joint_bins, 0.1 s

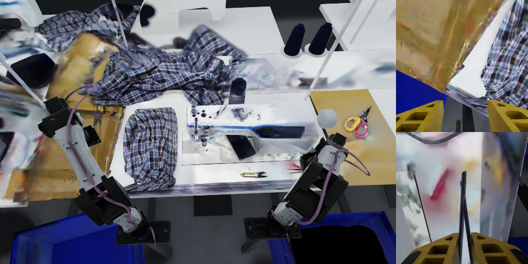R joints -43 83 51 -51 -8 47, 205 -409 72, 19 1 -98, -98 -1 -19, 10. L joints 34 85 95 -80 1 3, 258 421 260, 28 17 -95, 51 -86 0, 40. Camera -174 21 976, 55 0 -84, -3 -100 -2

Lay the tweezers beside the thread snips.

138 123 121 131 131 138 0 128 128 128 128 128 128 106
